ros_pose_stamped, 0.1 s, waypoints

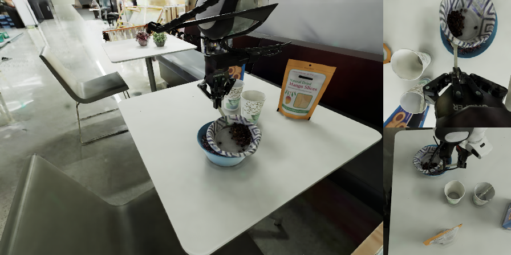R 570 106 104, -11 0 -99, 10 99 -1, 10. Camera 121 441 422, 71 -37 -60, -48 -88 -4
pose: {position: {x: 0.5703, y: 0.1063, z: 0.1038}, orientation: {x: -0.051, y: -0.997, z: 0.002, w: 0.056}}
gripper: {position: 0.0096}

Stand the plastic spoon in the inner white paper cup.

pose: {position: {x: 0.6353, y: 0.1034, z: 0.1152}, orientation: {x: -0.045, y: -0.997, z: -0.002, w: 0.057}}
gripper: {position: 0.0001}
